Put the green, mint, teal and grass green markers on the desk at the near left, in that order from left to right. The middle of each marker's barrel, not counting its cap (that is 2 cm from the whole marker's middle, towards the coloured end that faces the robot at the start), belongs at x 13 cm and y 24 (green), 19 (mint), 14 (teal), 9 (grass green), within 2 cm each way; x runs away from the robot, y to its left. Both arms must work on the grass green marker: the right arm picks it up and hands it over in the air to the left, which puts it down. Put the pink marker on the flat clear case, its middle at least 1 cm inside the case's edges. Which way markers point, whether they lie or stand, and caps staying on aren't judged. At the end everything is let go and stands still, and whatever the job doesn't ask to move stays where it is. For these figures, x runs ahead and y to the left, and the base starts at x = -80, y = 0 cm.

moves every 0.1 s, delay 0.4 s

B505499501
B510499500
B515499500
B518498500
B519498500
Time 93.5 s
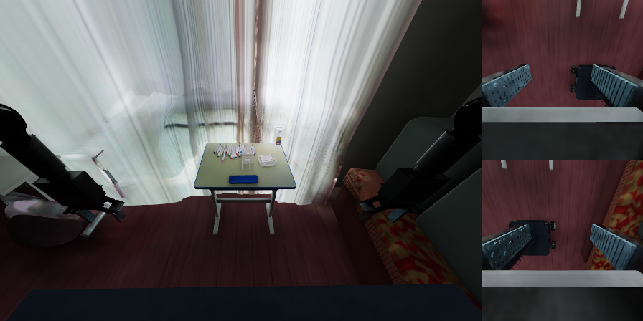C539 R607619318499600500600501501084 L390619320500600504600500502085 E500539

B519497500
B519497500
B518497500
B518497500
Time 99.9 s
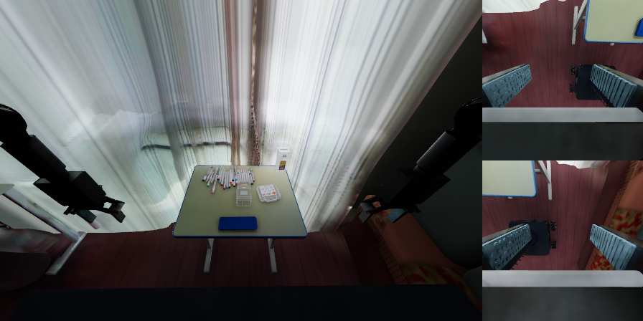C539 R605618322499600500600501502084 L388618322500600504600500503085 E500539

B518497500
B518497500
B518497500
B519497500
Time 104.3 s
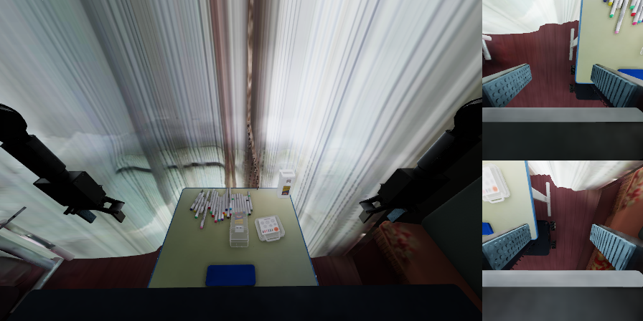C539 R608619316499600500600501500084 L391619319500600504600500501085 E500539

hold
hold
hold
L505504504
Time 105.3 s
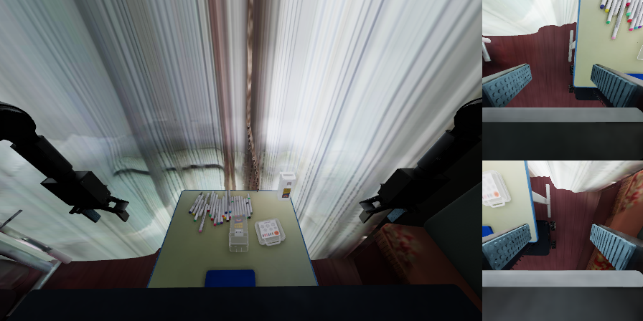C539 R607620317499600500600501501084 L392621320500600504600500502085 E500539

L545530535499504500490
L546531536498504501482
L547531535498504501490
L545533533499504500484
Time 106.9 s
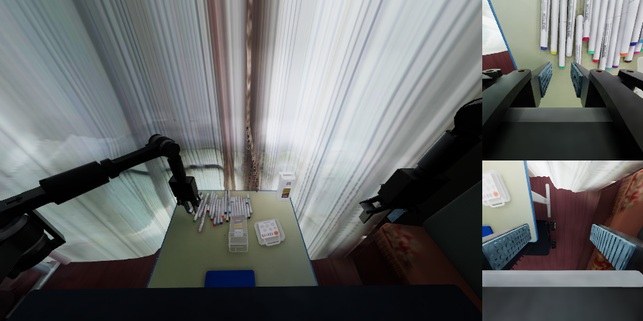C539 R607620317499600500600501501084 L439666359500600499599500490029 E500539

L499534495500502500500
L499533496
L500528498
L500518499
L500510499
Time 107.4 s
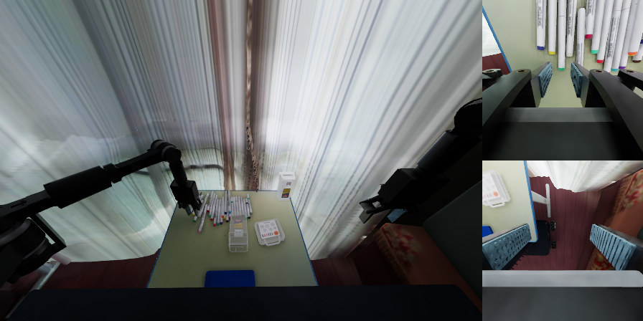C539 R607620317499600500600501501084 L439673358500600500599500488029 E500539

L500505500500501500495
L500502500500501500495
L500501500500500500490
L500500500500500500490
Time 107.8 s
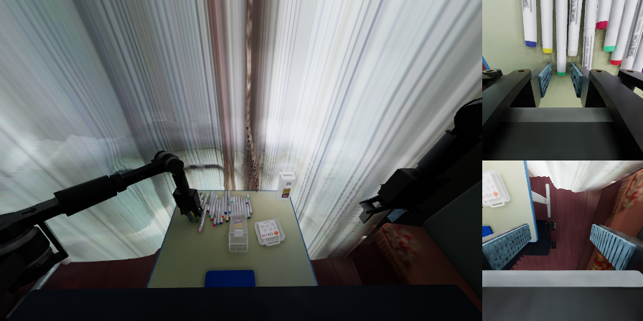C539 R607620317499600500600501501084 L439683357500600499599500488029 E500539

L500500500500500500490
L500500500500500500492
L500500500500500500493
L500500500500500500494
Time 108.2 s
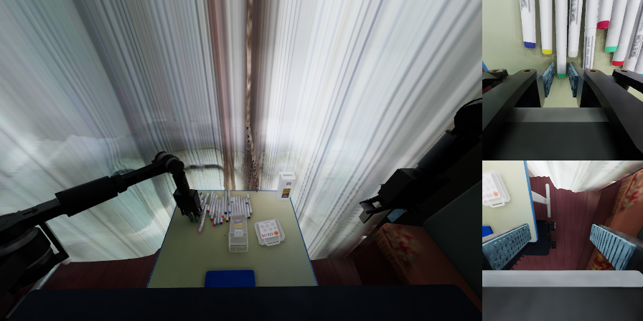C539 R607620317499600500600501501084 L439684357500600500599500487019 E500539

L500500500500500500495
L500495500500500500495
L500489500500500500505
L500477500
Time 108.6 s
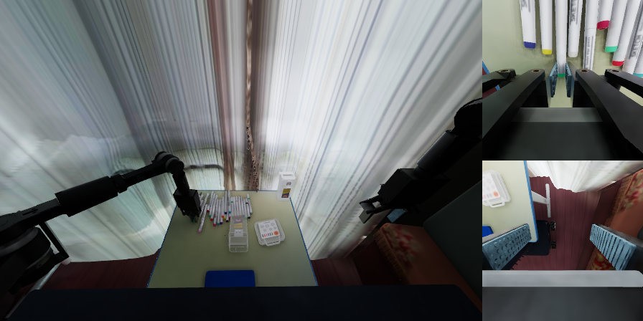C539 R607620317499600500600501501084 L439684357500600500599500487011 E500539

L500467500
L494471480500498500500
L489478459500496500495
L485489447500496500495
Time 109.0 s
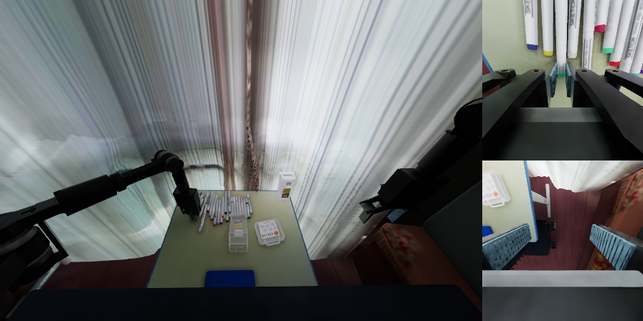C539 R607620317499600500600501501084 L439681358500600500599500487011 E500539

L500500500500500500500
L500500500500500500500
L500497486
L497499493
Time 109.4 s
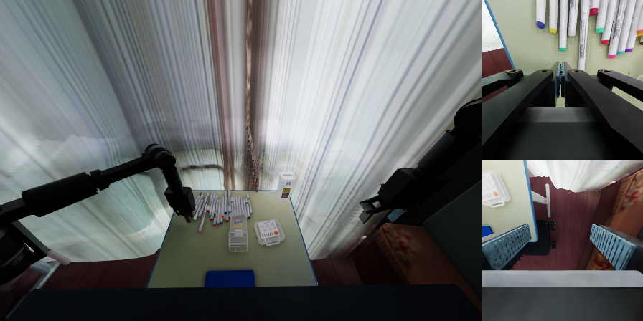C539 R607620317499600500600501501084 L437671349500600500599500490001 E500539

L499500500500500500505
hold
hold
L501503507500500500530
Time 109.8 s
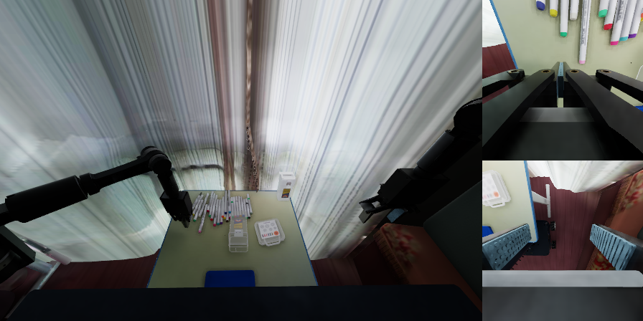C539 R607620317499600500600501501084 L436669342500600500600500491000 E500539

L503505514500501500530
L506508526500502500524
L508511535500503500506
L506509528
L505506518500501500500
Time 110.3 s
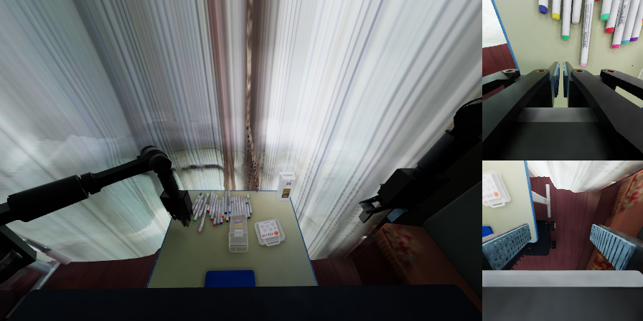C539 R607620317499600500600501501084 L436670345500600500600500491014 E500539

L503503509
L501501502
hold
hold
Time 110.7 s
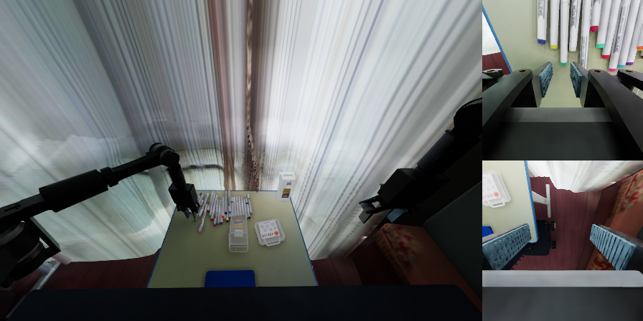C539 R607620317499600500600501501084 L438673356500600500599500488028 E500539

hold
L501506500
L502512499
L502519498
L501524499
L500518499
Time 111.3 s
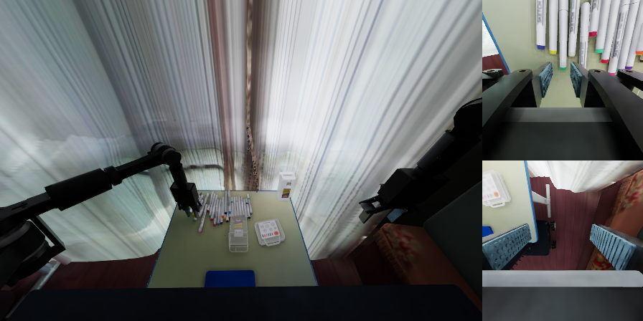C539 R607620317499600500600501501084 L439674358500600500599500488028 E500539

L500510499
L500505500500500500495
L500502500500500500495
L500500500500500500495
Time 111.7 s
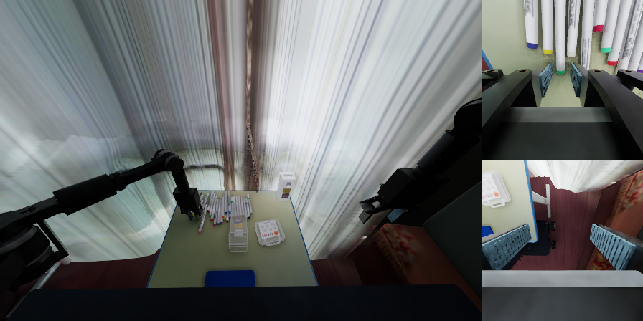C539 R607620317499600500600501501084 L439682357500600500599500488028 E500539

L500500500500500500490
L500500500500500500495
L500500500500500500490
L500500500500500500493
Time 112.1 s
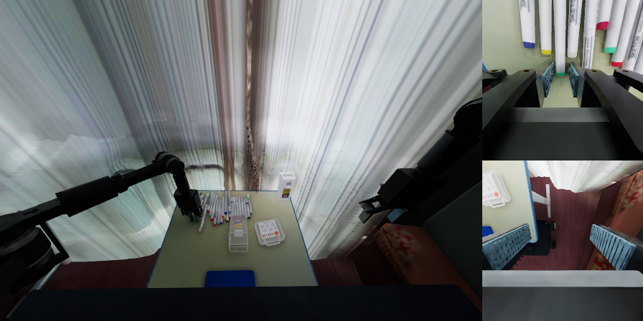C539 R607620317499600500600501501084 L439684357500600500599500488023 E500539

L500500500500500500495
L500500500500500500494
L500500500500500500495
L500494500500500500495
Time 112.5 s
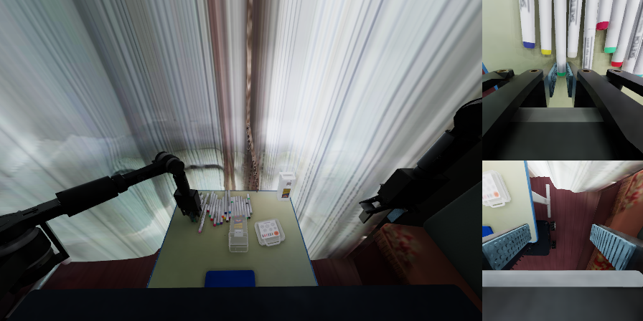C539 R607620317499600500600501501084 L439684357500600500599500488013 E500539

L500489500500500500505
L500477500
L499467499
L494471480500498500500
